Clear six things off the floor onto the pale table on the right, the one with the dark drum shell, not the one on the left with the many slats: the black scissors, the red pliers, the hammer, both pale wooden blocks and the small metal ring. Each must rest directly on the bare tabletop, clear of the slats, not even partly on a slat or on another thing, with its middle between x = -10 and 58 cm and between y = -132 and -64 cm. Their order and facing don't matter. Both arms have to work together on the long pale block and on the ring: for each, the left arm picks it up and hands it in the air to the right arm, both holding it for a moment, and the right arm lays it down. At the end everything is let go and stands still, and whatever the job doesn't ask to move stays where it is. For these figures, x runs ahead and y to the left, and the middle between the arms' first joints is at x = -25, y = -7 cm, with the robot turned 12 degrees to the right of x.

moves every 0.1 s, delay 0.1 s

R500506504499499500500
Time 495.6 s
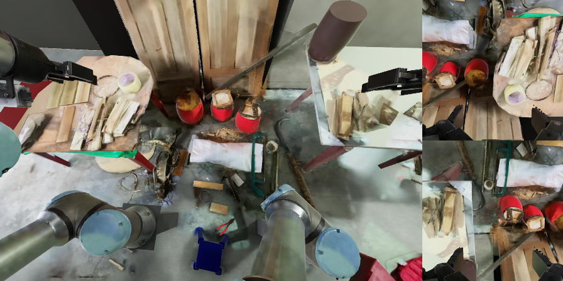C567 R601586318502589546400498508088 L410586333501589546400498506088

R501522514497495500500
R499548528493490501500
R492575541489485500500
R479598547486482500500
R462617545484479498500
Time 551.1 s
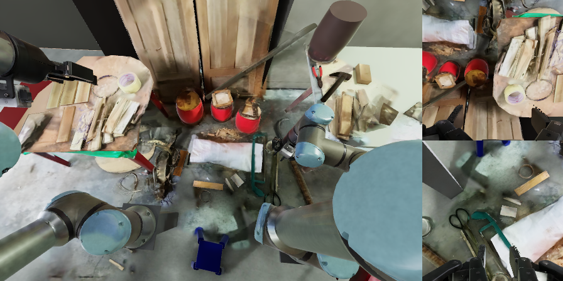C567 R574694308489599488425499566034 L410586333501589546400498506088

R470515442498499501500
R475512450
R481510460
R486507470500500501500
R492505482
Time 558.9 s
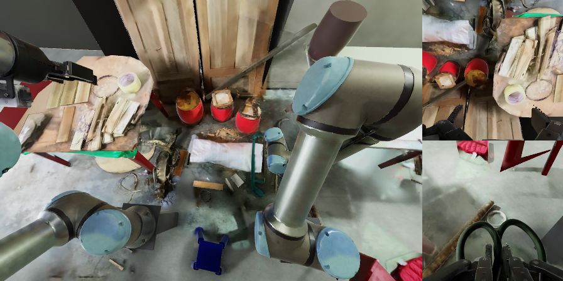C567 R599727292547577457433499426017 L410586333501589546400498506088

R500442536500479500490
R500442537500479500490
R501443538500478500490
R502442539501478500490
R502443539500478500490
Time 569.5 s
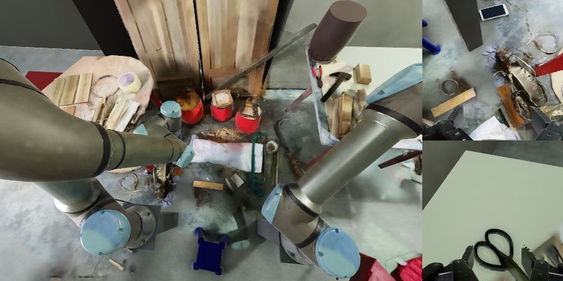C567 R741636398559581509516500401064 L445709320483596477420500560088

L525532509502511497500
L531544510501513496500
L536554508502516495500
L539563506502518495500
L540571500503521495500
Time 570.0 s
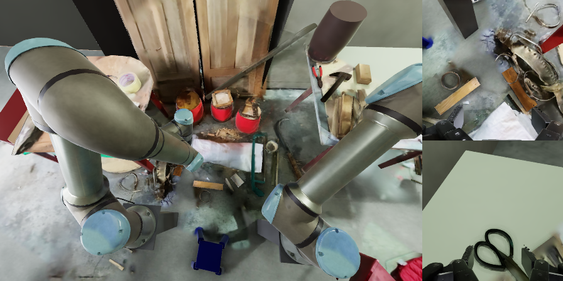C567 R741636398559581509516500401064 L458727324485597482433503574088

L538577495502522495500
L534582487502523494500
L528584481502523494500
L521584474503524494500
L512582470503523494500
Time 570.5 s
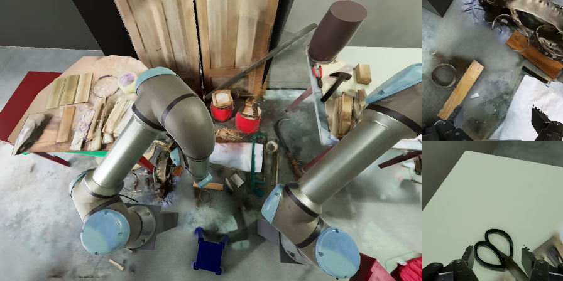C567 R741636398559581509516500401064 L474763319489599491463505593088

L504577466503523494500
L496571464502521495500
L490562464502520496500
L485553467502518496500
L483544470502516496500
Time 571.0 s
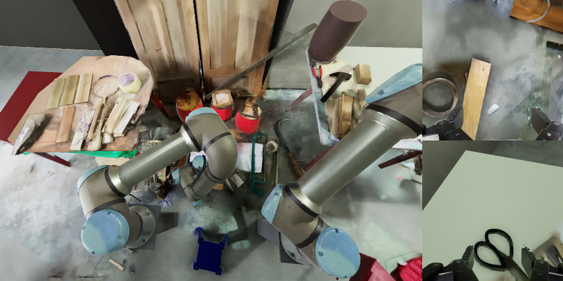C567 R741636398559581509516500401064 L474793306495600497494503600088

L483534476502513497500
L486524481501510498500
L490514489501506499500
L496506495
L499502499
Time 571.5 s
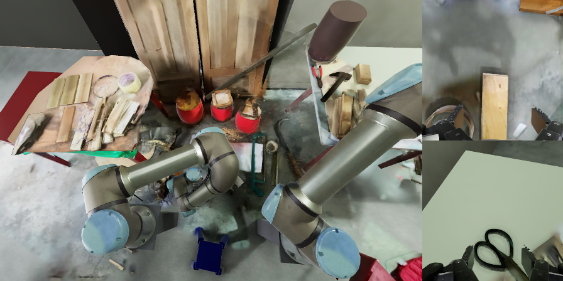C567 R741636398559581509516500401064 L468808295500600500514500599088

hold
hold
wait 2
L501506500500500500475
L502512499500501500475
L503516499500501500476
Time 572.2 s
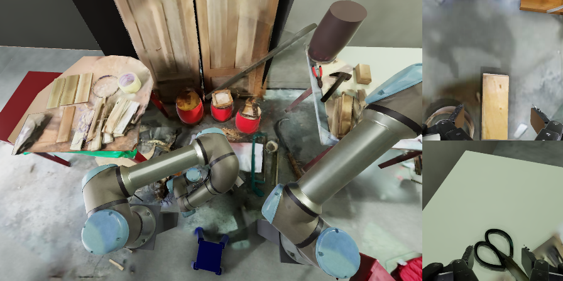C567 R741636398559581509516500401064 L468809295500600500514500599078

L503512499500501500493
L502513500
L501514499
L500517499
L500516499
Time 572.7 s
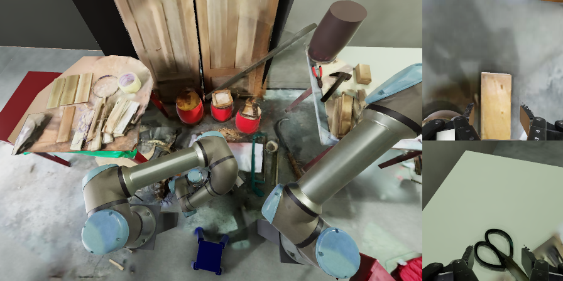C567 R741636398559581509516500401064 L469816295500600500515500599062

L500513500
L500510500
L500507500
L500505500500500500460
L500502500500500500460
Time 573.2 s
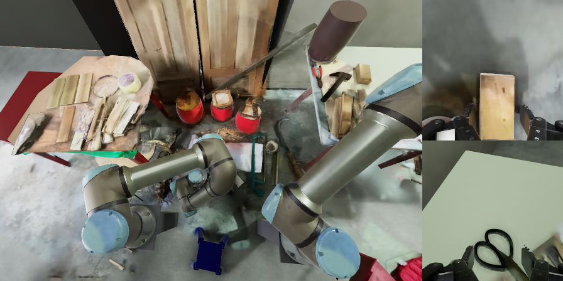C567 R741636398559581509516500401064 L469821295500600500515500599061

L499500500500500500460
L499500500500500500460
L499500499500500500460
L500500499500500500460
L500493499
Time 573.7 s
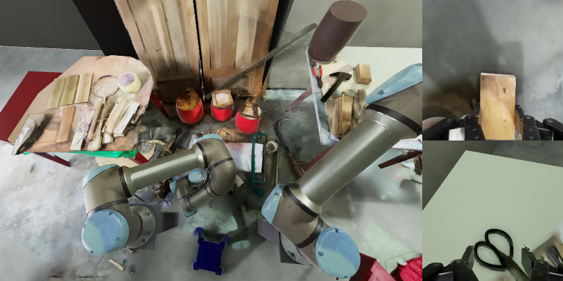C567 R741636398559581509516500401064 L469821295500600500515500599044

L499486500
L501469501
L503457502
L507444507500501500490
L510440511500502500490
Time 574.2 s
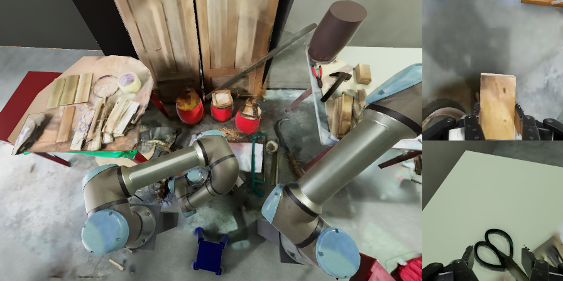C567 R741636398559581509516500401064 L469812295500600500515500599044

L514437517500504500490
L516439519500505500490
L519440524500505500490
L520442526500505500490
L522443528500506500490
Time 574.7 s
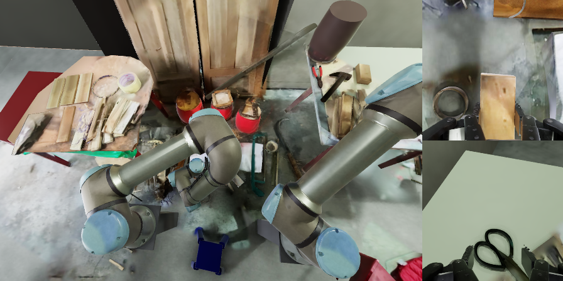C567 R741636398559581509516500401064 L476782303499600500521500598044

L523445529500506500490
L525446530500506499490
L525446531500506499490
L526447532500506499490
L527448533500506500490
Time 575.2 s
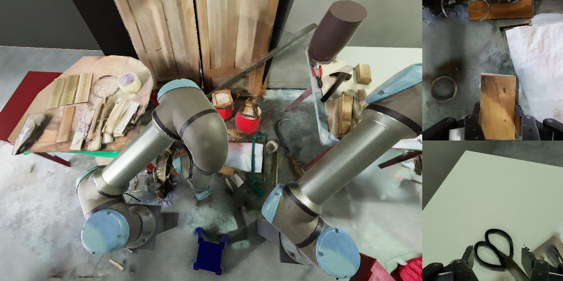C567 R741636398559581509516500401064 L485760315500600500530500595044

L527449534500505500490
L527449534500506500490
L528450535500505500490
L529451535500506500490
L529451536500506499490
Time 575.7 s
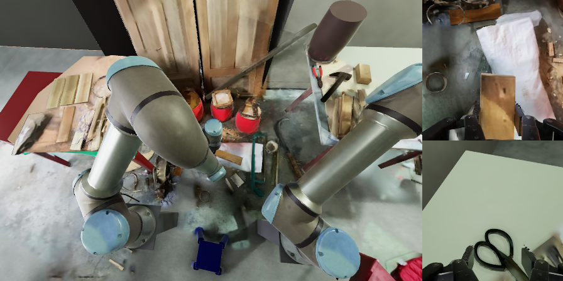C567 R741636398559581509516500401064 L499735332499600499539501592044

L528451536500506499490
L529452537500505499490
L529452537500505500490
L529452537501506500490
L529452537501506500490
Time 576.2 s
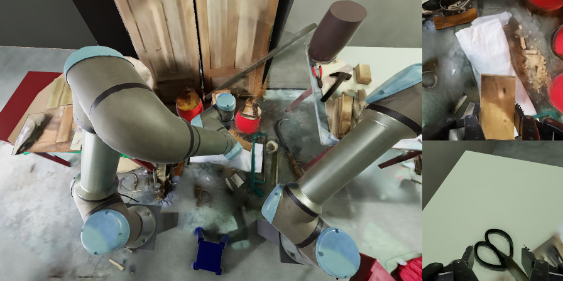C567 R741636398559581509516500401064 L510716347499600499546501589044

L529453537500506500490
L530453537500506500490
L530452537500506499490
L530453537500506499490
L527456536500505500490
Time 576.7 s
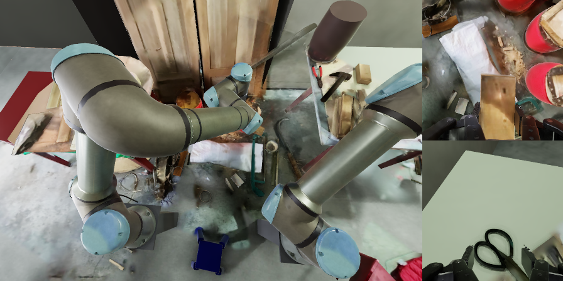C567 R741636398559581509516500401064 L524694363499600500555501584044

L525460532500505500490
L520467526500504500490
L516473522500503500490
L509486512
L504494505
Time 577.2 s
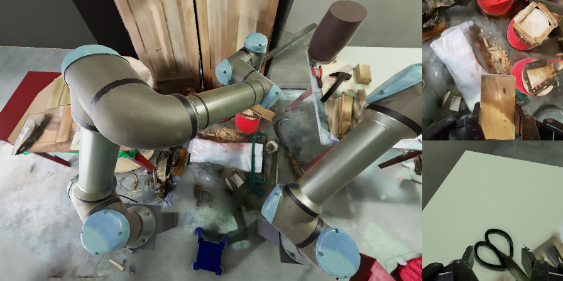C567 R741636398559581509516500401064 L535676378500600500560500580044

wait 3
R496501502501500501500
R484504507503501503500
R467508513506502506500
R448511519509503508500
R430514523511503511500
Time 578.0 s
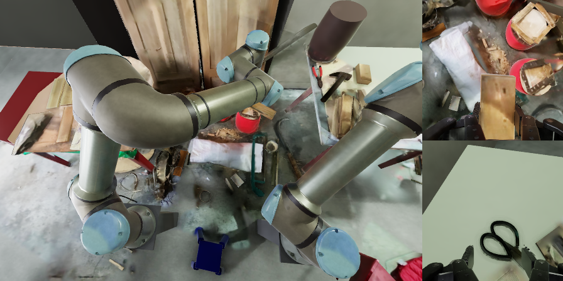C567 R733638401555583512515505401064 L536676378499600500561500580044

R413517524513505514500
R398519521514506518500
R385521516514508520500
R373522508513509523500
R364522499511511525500
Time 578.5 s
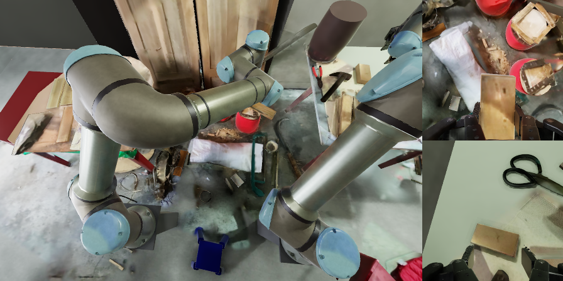C567 R689647410534590526501527404064 L536676378499600500561500580044

R358522488510512527500
R355521477507512527500
R356520466505512528500
R360518457502512528500
R367517449500513528500
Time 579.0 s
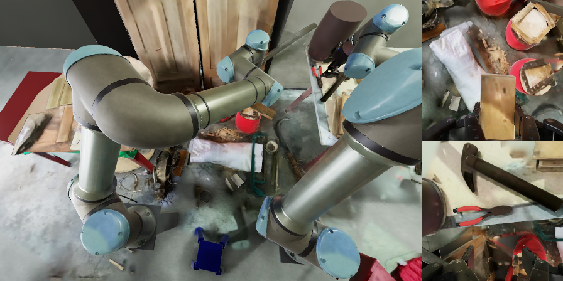C567 R624656402500594535470533411064 L536676378499600500561500580044

R376516443497512526500
R389514440495511524500
R403511441494510521500
R419509445494509518500
R435507452495507515500
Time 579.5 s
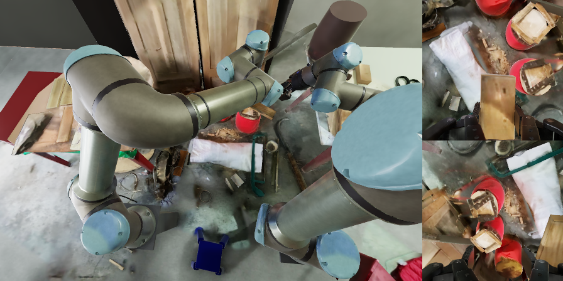C567 R571663376470590532445511417064 L536676378499600500561500580044

R453505463496505511500
R472503477497503507500
R488501491498501502500
R497501498
hold
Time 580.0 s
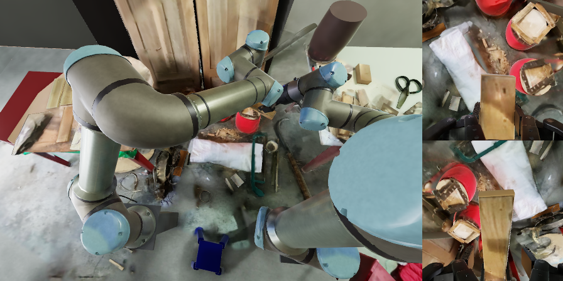C567 R555664364460587530439499420064 L536676378499600500561500580044

hold
hold
R496511505
R487531512500499500500
R482539513500498500500
R488526508
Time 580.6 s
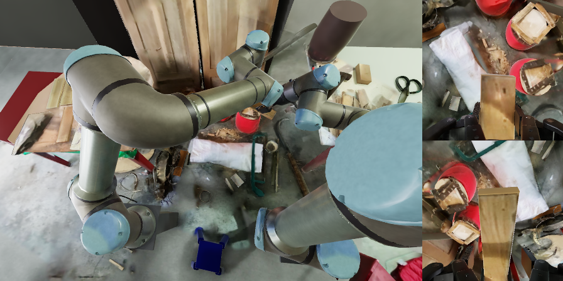C567 R553668366460587529440500420064 L536676378499600500561500580044

R496508502
hold
hold
hold
R500501500500500500460
R500500500500500500460
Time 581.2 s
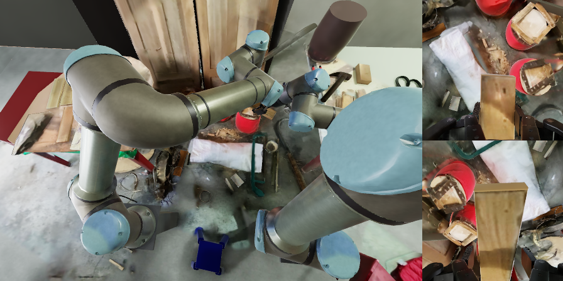C567 R550675367460587529441500419064 L536676378499600500561500580044

R500500500500500500460
R500500500500500501460
R500500500500500501460
R500500500500500501460
R500500500500500500460
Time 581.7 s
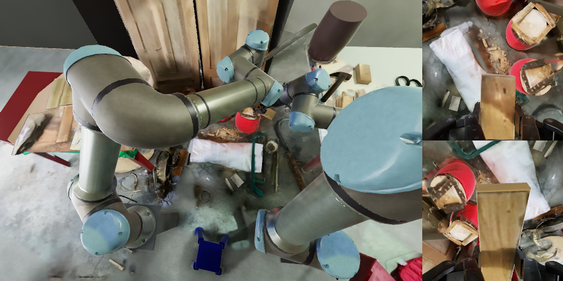C567 R550675368460587529441499419045 L536676378499600500561501580044

hold
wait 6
L500500500500500500529
L500500500500500500529
L500500500500500500529
L499500500500500500521
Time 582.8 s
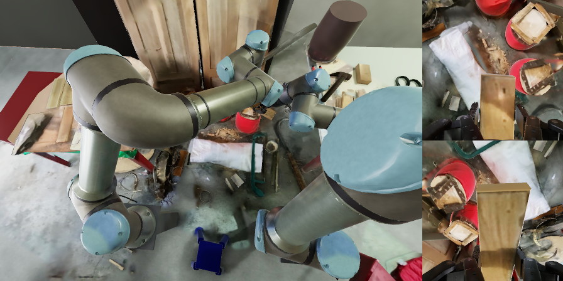C567 R550675368460587529441499419045 L536676378499600500561500580058

L499493500500500500508
L499487500
L497470501
L495459504
L488448510500501500460
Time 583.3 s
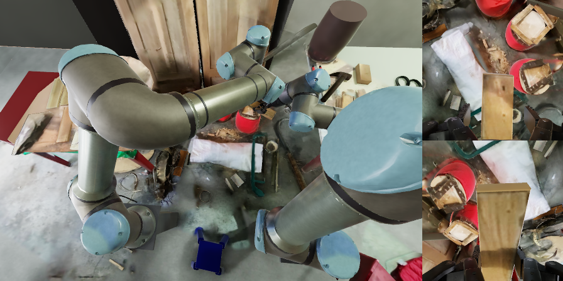C567 R550675368460587529441499419045 L535669378499600500561500580072

L482447514500500500460
L480454515500500500460
L482464513500500500476
L489481508500500500491
L495491504
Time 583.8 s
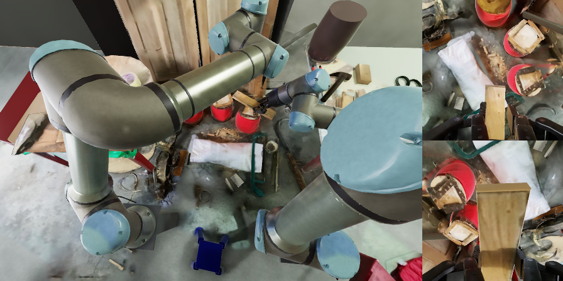C567 R550675368460587529441499419045 L528650384499600500561501579030

L499499500
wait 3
R510496507500502500490
R538485526500507500490
R580468550500514500490
R621451564500520500490
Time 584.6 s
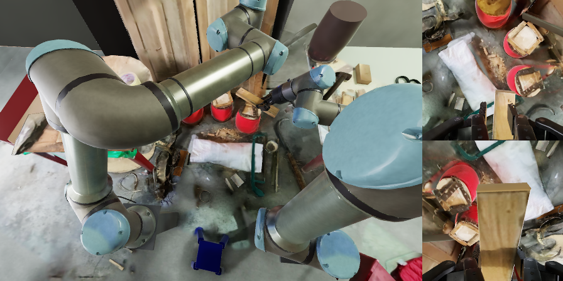C567 R558671373461587531437499423045 L528649384499600500561500579030

R589464543500515500490
R604457537500517500490
R626446530500520500490
R614450526501517500490
R607452510500516500490
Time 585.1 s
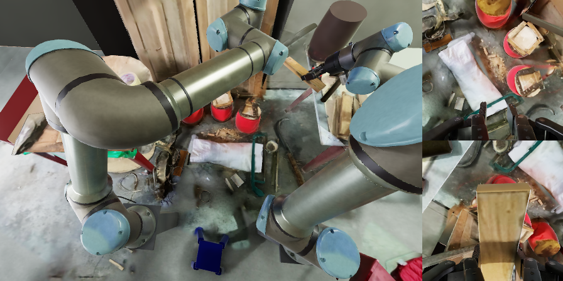C567 R611649393472587541417499444045 L528649384499600500561500579030

R607450500500517500490
R595455500500515499490
R568467493500511500490
R544479493500507500490
R538481495500506500490
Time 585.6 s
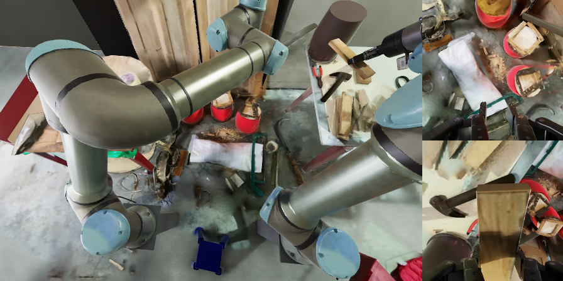C567 R649631393481587546407499463045 L528649384499600500561500579030

R509496498
R501500500
hold
hold
R507502504500502500490
R525509513499506500490
